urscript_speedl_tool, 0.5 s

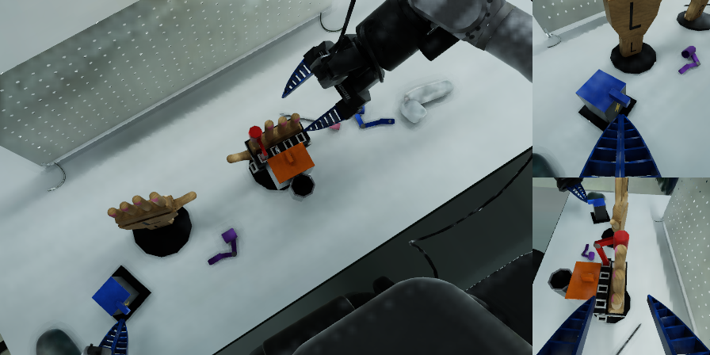R 59 835 287, -67 63 -39, -53 -5 84, 66. L -270 978 -88, 9 57 81, 99 0 -11, 0. Camera 1055, 0 98 20, 100 0 0

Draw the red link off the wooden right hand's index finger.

speedl(in_tool([0.111, -0.028, 0.036, -0.09, 0.57, 0.16]), a=5) # right
rq_move(88) # right
speedl(in_tool([0.000, 0.000, 0.000, 0.00, 0.00, 0.00]), a=5) # left
rq_move(255) # left
